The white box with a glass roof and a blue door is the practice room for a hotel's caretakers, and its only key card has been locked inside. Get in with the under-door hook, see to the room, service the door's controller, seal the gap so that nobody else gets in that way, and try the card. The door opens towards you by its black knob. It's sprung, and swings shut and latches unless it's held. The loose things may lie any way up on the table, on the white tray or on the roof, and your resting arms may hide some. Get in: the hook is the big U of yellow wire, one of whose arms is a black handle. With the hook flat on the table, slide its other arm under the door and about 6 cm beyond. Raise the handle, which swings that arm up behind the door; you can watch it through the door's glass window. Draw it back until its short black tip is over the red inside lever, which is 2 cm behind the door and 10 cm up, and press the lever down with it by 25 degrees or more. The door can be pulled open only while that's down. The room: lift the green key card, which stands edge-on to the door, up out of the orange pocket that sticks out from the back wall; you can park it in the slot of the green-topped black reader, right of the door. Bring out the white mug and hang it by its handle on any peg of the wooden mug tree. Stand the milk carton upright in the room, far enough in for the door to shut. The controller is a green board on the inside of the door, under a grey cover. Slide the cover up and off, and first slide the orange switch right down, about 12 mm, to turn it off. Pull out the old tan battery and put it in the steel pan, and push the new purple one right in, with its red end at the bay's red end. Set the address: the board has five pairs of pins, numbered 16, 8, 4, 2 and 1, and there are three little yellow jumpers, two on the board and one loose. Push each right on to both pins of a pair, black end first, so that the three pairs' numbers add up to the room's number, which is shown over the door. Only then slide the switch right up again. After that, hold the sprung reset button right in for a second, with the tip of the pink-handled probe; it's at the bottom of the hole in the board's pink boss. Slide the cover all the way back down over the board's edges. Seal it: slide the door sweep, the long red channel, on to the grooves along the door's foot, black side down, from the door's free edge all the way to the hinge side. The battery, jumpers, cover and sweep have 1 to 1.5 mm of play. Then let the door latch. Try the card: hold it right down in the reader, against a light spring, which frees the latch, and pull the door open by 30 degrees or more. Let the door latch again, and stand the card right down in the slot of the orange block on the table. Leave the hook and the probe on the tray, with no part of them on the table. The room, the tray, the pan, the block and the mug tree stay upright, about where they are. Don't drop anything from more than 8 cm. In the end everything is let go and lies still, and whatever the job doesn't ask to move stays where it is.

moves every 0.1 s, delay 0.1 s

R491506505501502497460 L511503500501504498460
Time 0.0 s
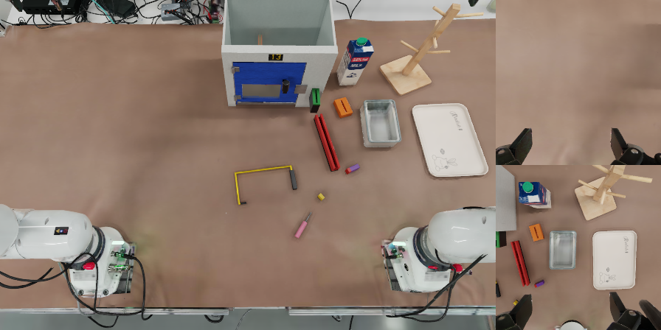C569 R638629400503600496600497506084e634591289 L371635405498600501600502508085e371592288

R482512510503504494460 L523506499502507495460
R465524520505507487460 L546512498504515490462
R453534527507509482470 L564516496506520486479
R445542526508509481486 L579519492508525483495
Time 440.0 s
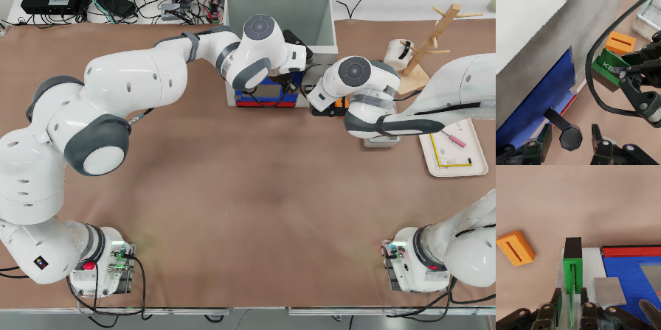C569 R559720404501589546400501500022e617596299 L529710404529593522561500421046e418621319

R502503505
R502501504
R502500503
R502499503
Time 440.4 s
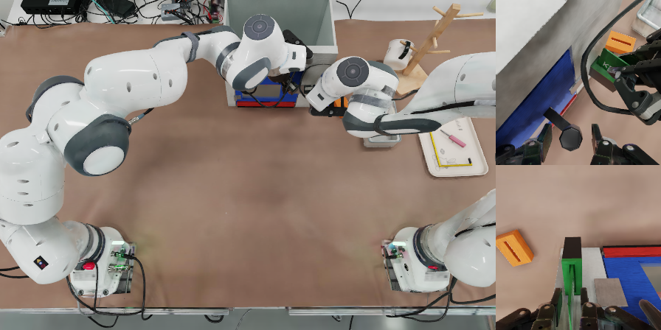C569 R558720405501589546400501500022e617596300 L529710404529593522561500421046e418621319

R502500502
R502500502
R502500502
R502500502
R502500502
R502500502
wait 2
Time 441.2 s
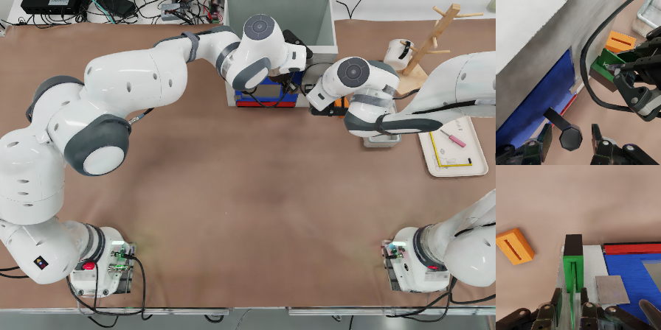C569 R559720405501588547400500501022e617596300 L529710404529593522561500421046e418621319

R498501498
R498501498
R498501498
hold
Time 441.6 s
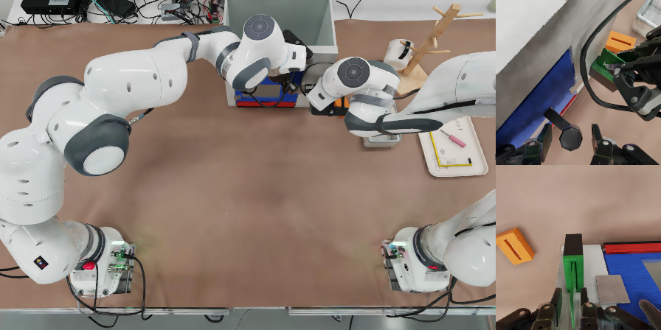C569 R559720405501588547400500501022e617596300 L529710404529593522561500421046e418621319

hold
hold
R500501499500500500478
R500500500500500500478
R500500500500500500479
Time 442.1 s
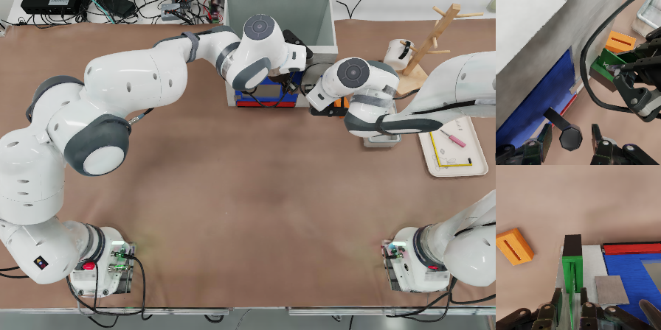C569 R559720405501588547400500501005e617596300 L529710404529593522561500421046e418621319

R500500500500500500495
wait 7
R500503500
R500506500
R500508500
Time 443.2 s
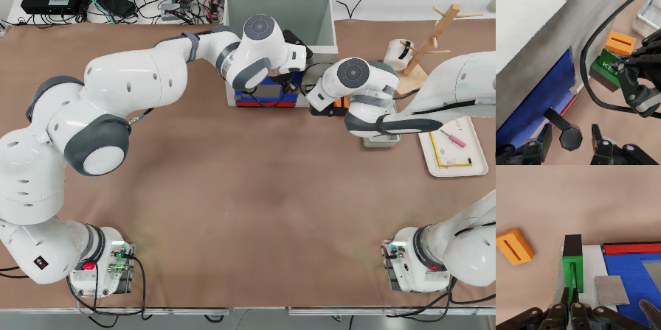C569 R559720405501588547400500501003e617596301 L529710404529593522561500421046e418621319

R500511500
R500513500
R500514500
R500511500
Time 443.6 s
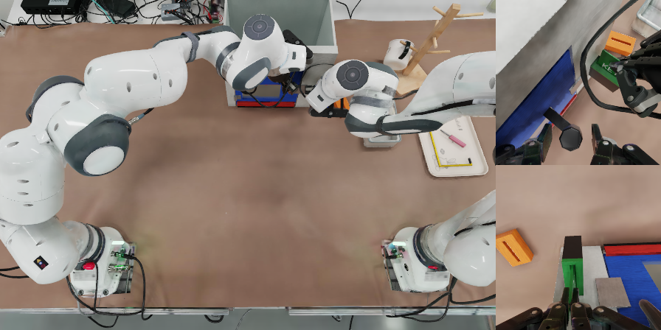C569 R559722405501588548400500501003e616597301 L529710404529593522561500421046e418621319

R500510500
R500508500
R500507500
R500506500
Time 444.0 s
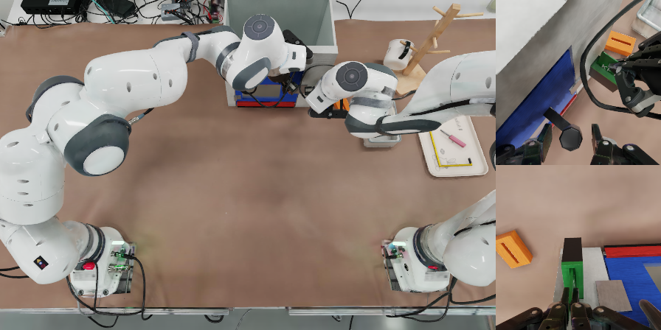C569 R559723405501588548400500501003e616597302 L529710404529593522561500421046e418621319

R500505500
R500505500
R500504500
R500503500
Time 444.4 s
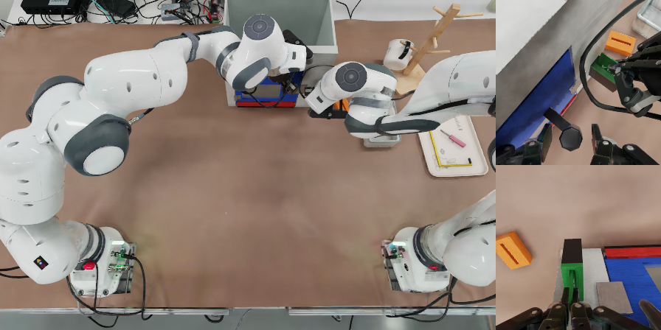C569 R559724405501588547400500501003e615597302 L529710404529593522561500421046e418621319

R500502500
R500502500
R500502500
R500502500
R500502500
R500502500
R500502500
R500502500
R500502500
R500502499 L500500500500500500460
R500502499 L500500500500500500460
R500502499 L500500500500500500460
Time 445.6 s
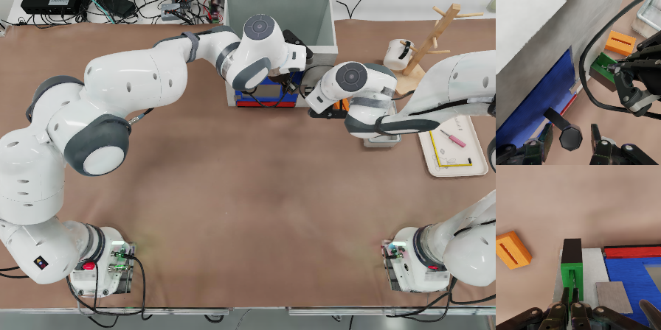C569 R559724406501588547400500501003e615597302 L529710404529593522561500421035e418621319

R500502499 L500500500500500500473
R500502499 L501500499500500500476
R500502499 L501500500500500500476
R500502499 L501500500500500500476
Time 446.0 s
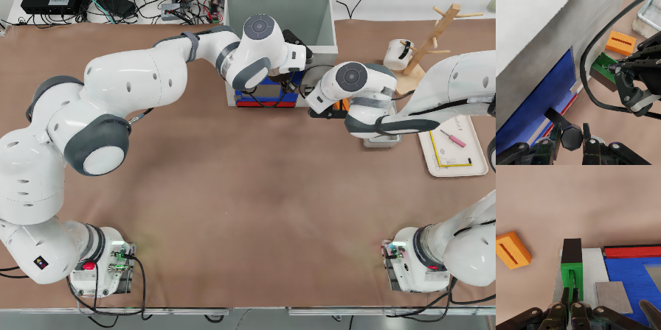C569 R559724406500588548400500501003e615597302 L529710404529593522561500421024e418621319

R500502499
R500502499
R500502499
R500502499
R500502499 L499500494
R500502499 L497500488
R500502499 L495500481500501500490
R500502499 L493500474500502500490
R500502499 L487500462500503500490
R500502499 L482500453500504500490
R500502499 L476500448500506500490
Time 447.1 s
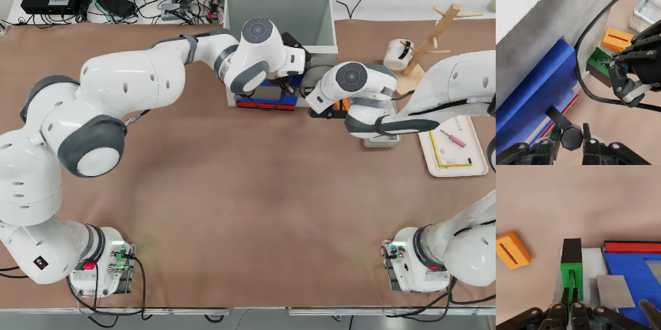C569 R559724406500588548400500501003e615598302 L528710399530593522560500420024e416617317

R500502499 L471500446500507500490
R500502499 L468500448500507500490
R500502499 L466500451499507500490
R500502499 L466500456499507501490
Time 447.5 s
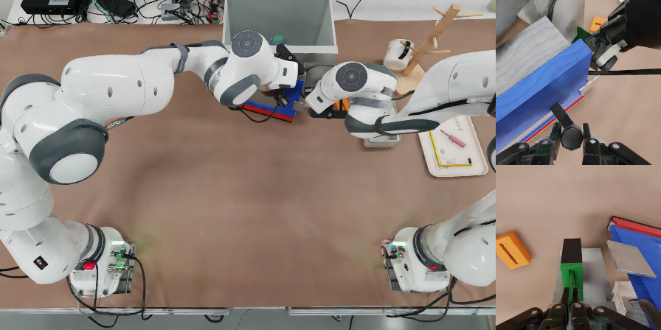C569 R559724406500588548400500501003e615598302 L523710390531593521555500417024e411611312

R500502499 L467499461499506501490
R500502499 L470499467499505501490
R500502499 L473499472499504500490
R500502499 L477499477
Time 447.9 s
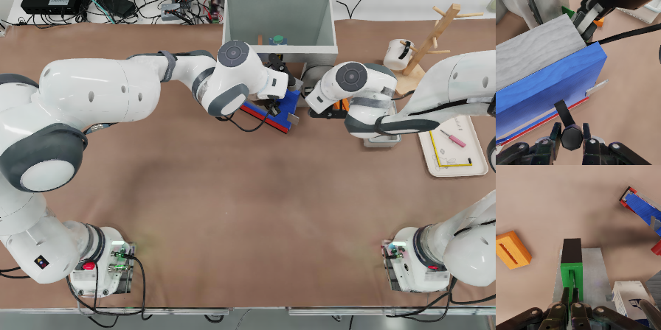C569 R559724406500588548400500501003e615598302 L516710381532593519549500413024e406605307

R500502499 L481499481
R500502499 L486499485
R500502499 L489499488
R500502499 L492499491
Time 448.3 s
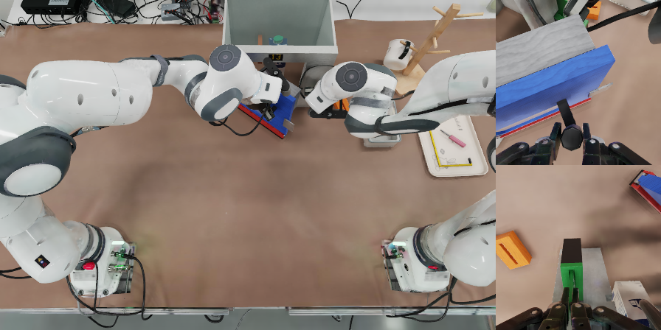C569 R559724406500588548400500501003e615598302 L513711378532593518548500412024e403603305

R500502499 L493499492
R500502499 L494499493
R500502499 L495499493
R500502499 L495499493
R500502499 L495499493
R500502499 L495499493
R500502499 L495499493
R500502499 L495499493
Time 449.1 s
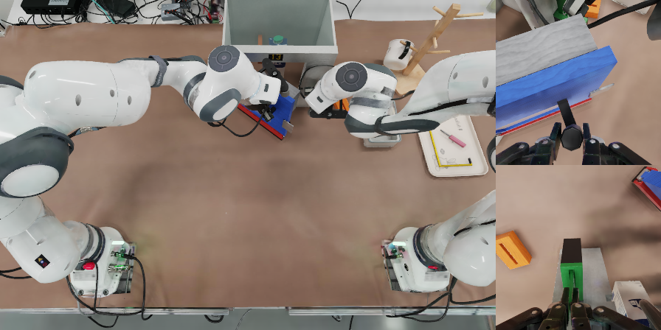C569 R559724406500588548400500501003e615598302 L512711378532593518548500412024e403603305

R500502499 L497499494
R500502499 L499499496
R500502499 L500499497
R500502499 L502499498
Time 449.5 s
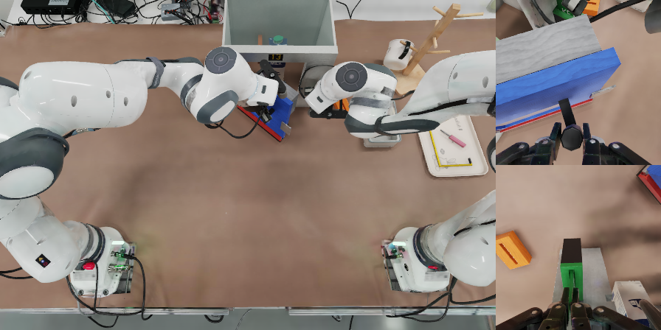C569 R559724406500588548400500501003e615598302 L511711377532593518548500412024e402602304

R500502499 L502499499
R500502499 L502499499
R500502499 L503499499
R500502499 L503499499
R500502499 L503499499
R500502499 L503499499
R500502499 L503499499
R500502499 L503499499
R500496499 L502499499
R500490499 L502499499
R500483499 L502499499
R500476499 L502499499
R500468499 L502499499
R500459499 L502499499
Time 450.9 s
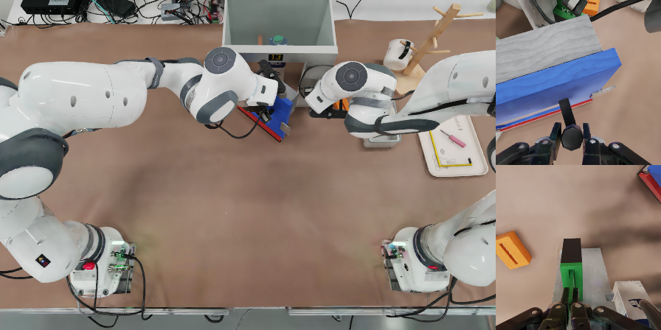C569 R559723406501588547400500501003e616597302 L511711377532593518548500412024e402602304

R501452499 L502499499
R501448499 L502499499
R501451499 L502499499
R501456498 L502499499
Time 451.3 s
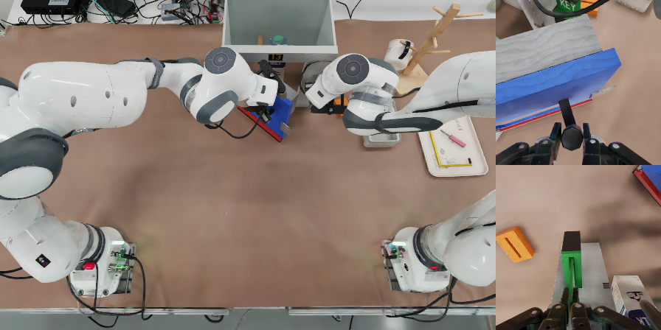C569 R558717406501588547400501502003e617596299 L511711376532593518548500412024e401602304

R501464497 L502499499
R501472497 L502499500
R502477496 L502499500
R503482494 L502499500
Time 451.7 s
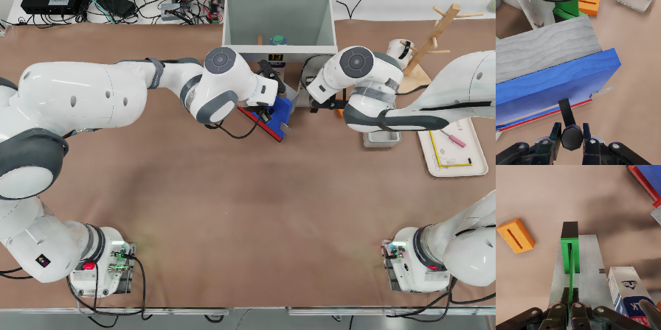C569 R558711407500588548400500502003e620595297 L511711376532593518548500413024e401602304

R504483493 L502499500
R504483493 L502499500
R504483493 L502499500
R504483493 L502499500
R504483493 L502499500
R504484494 L502499500
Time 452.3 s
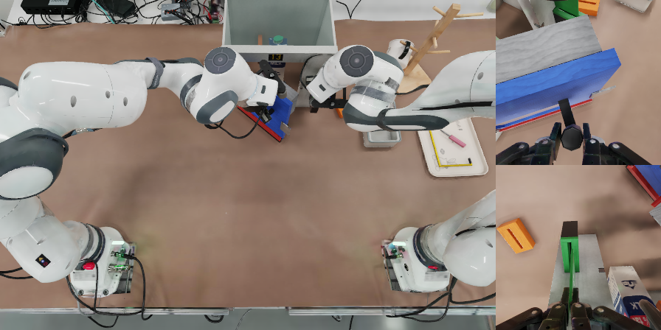C569 R558711407501588548400500502003e620594297 L511711376532593518548500413024e402602304

R504488495 L502499500
R504494497 L502499500
R503500497 L502499500
R503505497 L502499500
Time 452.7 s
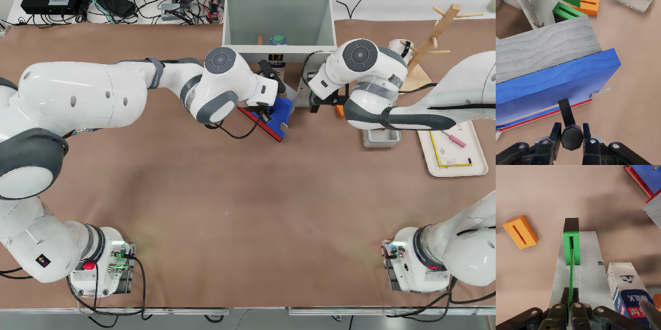C569 R558706406501588548400500501003e622593294 L511711376532593518548500413024e402602304

R502507496 L502499500
R502507496 L502499500
R502507496 L502499500
R502506497 L502499500
R502506497 L502499500
R501505497 L502499500
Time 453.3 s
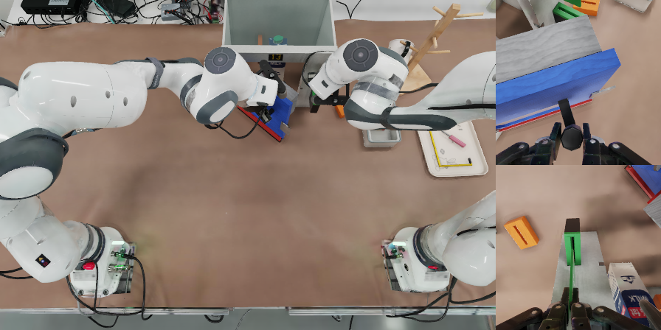C569 R559706406501588548400501501003e622593294 L511711376532593518548500413024e402602304

R500504498 L502499500
R500504498 L502499500
R500504498 L502499500
R508503489 L509499506
R515501479 L516499512500498500490
R524491472499497501497 L525499522500495500490
R531480469499495502497 L534499531500493500490
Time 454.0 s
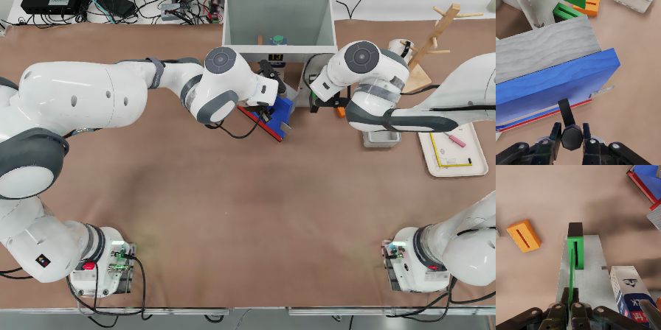C569 R560707404502588547400501501003e624593292 L511711377533593518549499413024e402603305

R536465486500489505497 L538499539501492501490
R539454502499484507497 L539499544502492501490
R543476516502484507497 L536499546502492501490
R543503523505485506497 L532499546502493501490
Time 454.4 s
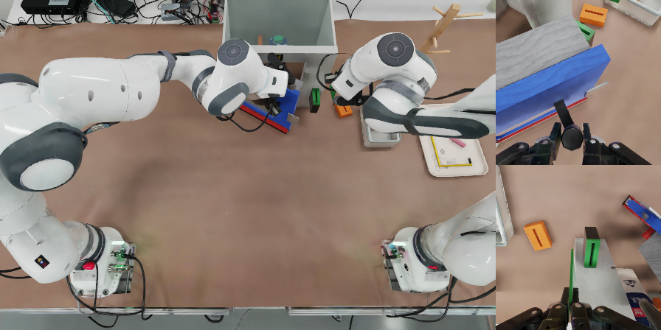C569 R570697401494589545400498490003e633591285 L518710383532593518554498416024e407607309

R538537521507489503497 L527499543502494501490
R533560518507491501497 L523500541503495501490
R527566516507492500497 L519500537503495502490
R525566519507493498497 L516500534503495502490
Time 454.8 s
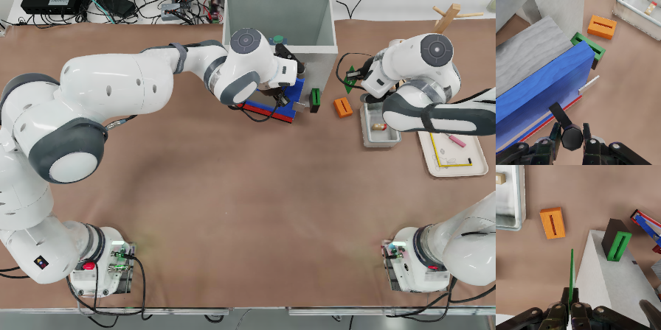C569 R585705406484586549403495478003e635591287 L525710392532593519557497418025e412613314

R523560519507494497497 L513500530503496502490
R521554518507495497497 L511500528503496502490
R515546514506496498497 L509500524503497502490
R510539509505496498497 L508500522503497502490
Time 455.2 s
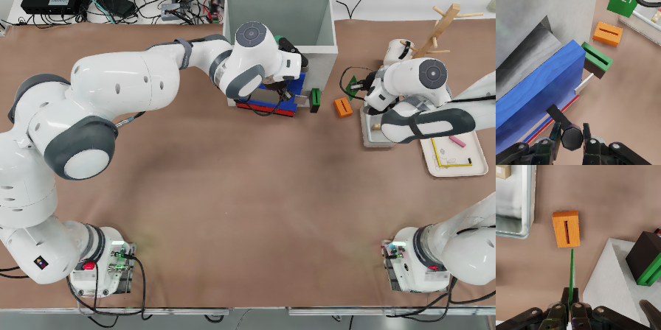C569 R591719410484584553403498475003e628594298 L527710396531593519558497419025e415616316

R504533505503497499497 L507500519503497502521
R501528502503497499497 L506500517503497502521
R500523501502497499497e472515520 L505500515503497502521
R500520501502498500497 L502503514503498503512
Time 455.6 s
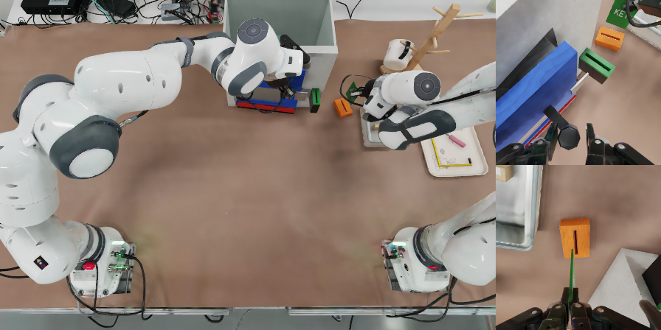C569 R594729411484583554404500473003e620598306 L530708398533592520559496420045e415617316

R499516502 L496510514502499504500
R497513504 L496512513502499504500
R495510504 L496512513502499504500
R495506505 L496512512502499504500
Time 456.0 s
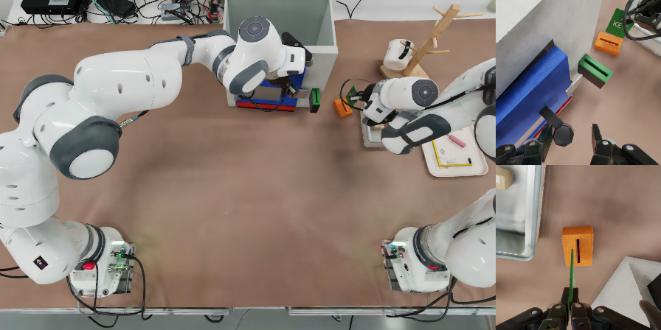C569 R595733410485582554404500473003e617600309 L530707398533592520560496420045e416617316

R496504505 L493504511502499504500
R496502505 L491495510502499504500
R496502505 L488485509502499504500
R496502505 L485476507502499504500
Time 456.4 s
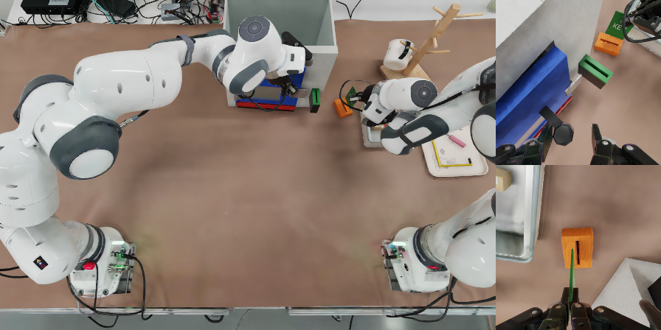C569 R595734410485582554404500473003e616600309 L530707398533592520560496420045e415617316

R496502505 L482470505502499504500
R496502505 L480469504502499505500
R496502505 L476474505501498505500
R497503504 L474480507501498506500
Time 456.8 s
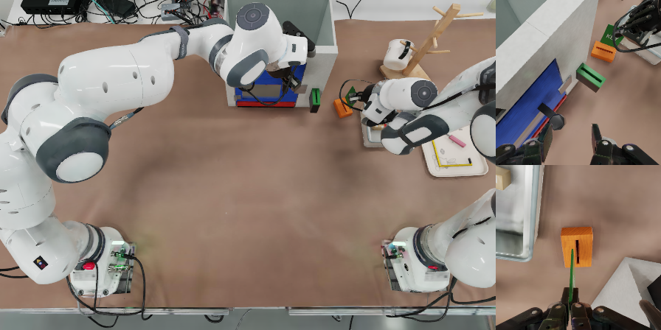C569 R594733410484582555404500472003e616600310 L530695397534592521559496420045e413613313

R498504503 L475489509501498506500
R499503502 L475496510501498506500
R499502501 L478504512501498505500
L479510513501498505500
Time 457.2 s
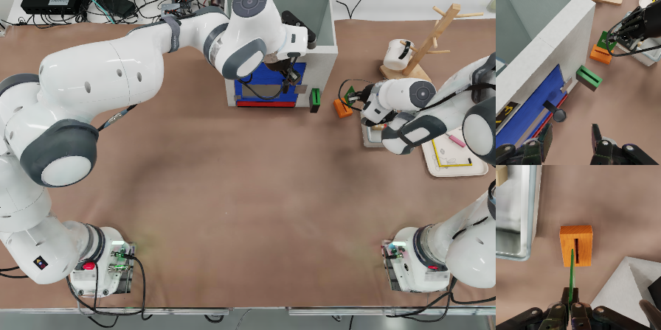C569 R594734411484582555404500472003e614602311 L528686395534592521560497420045e410610311

L480514513501498505500
L479515513501498506500
L479515514501498506500
L480514514501498506500
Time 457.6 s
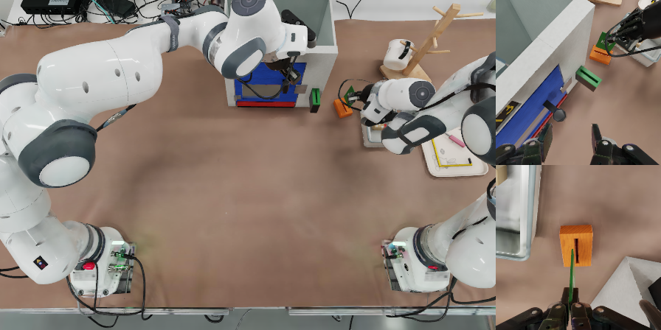C569 R594734411484582555404500472003e614602311 L528686395534592521560496420045e410610311

L480514514501498506500
L480514514501498505500
L480514514501498505500
L480514514501498505500
L480514514501498505500
L480514515501498506500
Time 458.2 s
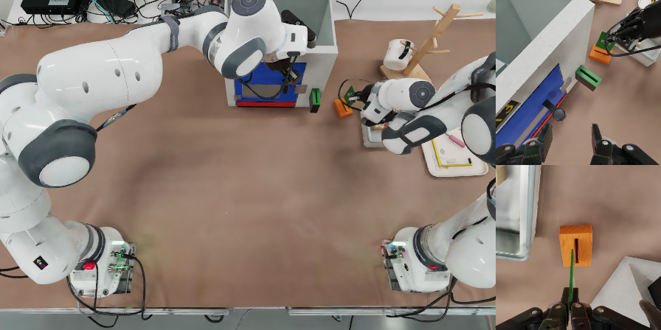C569 R594734411484582555404500472003e614602311 L527686395534592521560496420045e410610311

L482512513501498505500
L485510511502499505500
L487509510502499504500
L487509510502499504500
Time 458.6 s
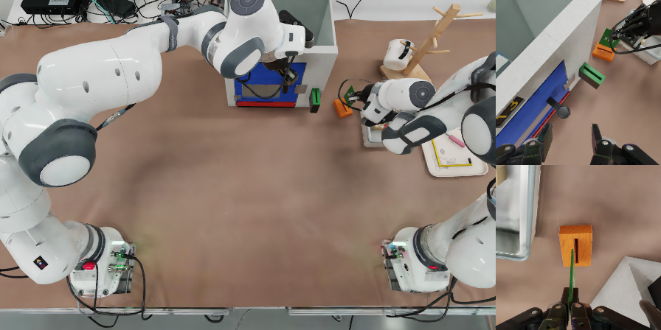C569 R594734411484582555404500472003e614602311 L526687396533592521560497420045e410610311

L487509510502499504500
L487508510502499504500
L487508511502499504500
L489507510502499504500
L491506508502500504500
L491506507502500503500
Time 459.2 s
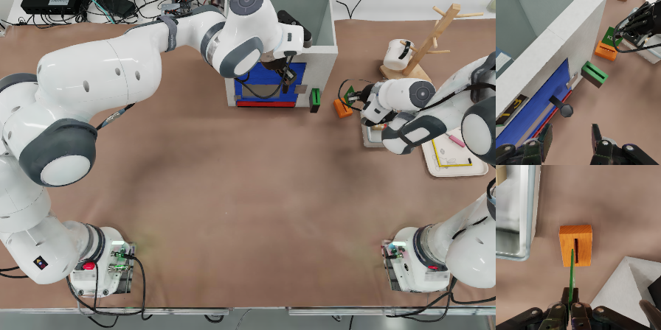C569 R594734411484582555404500472003e614602311 L525688397532592521561497421045e410610311

L492506507502500503500
L492506507502500503500
L492505507502500503500
L492505507502500503500
L492505507502500503500
L492505507502500503500
L492505507502500503500
L493505507502500503500
L495503505502500503500
L498502503
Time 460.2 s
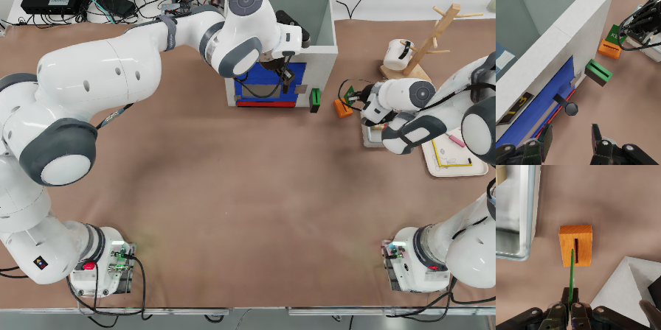C569 R594734411484582555404500472003e614602311 L523689398530593522561499421045e410610311

hold
hold
hold
hold
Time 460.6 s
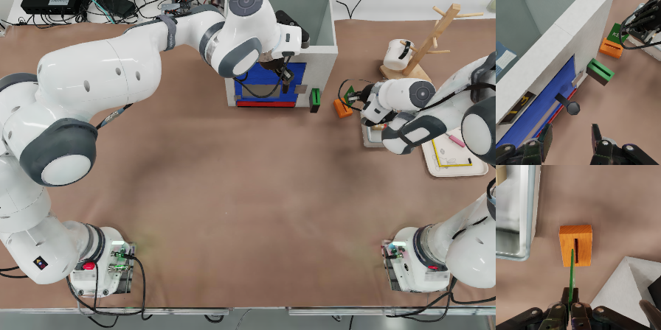C569 R594734411484582555404500472003e614602311 L523689398530593522561499421045e410610311

hold
hold
hold
hold
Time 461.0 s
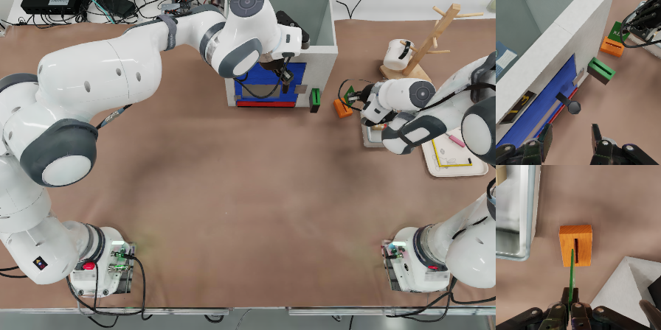C569 R594734411484582555404500472003e614602311 L522690398529593523561501421045e410610311

hold
R496503498
R492506496
R492509496
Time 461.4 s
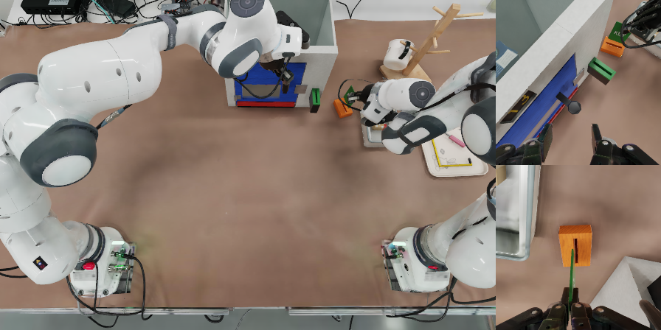C569 R593734411483582555404500471003e613602311 L522689398529593523561501421045e410610311

R495511497
R501510499
R505508501
R506505503
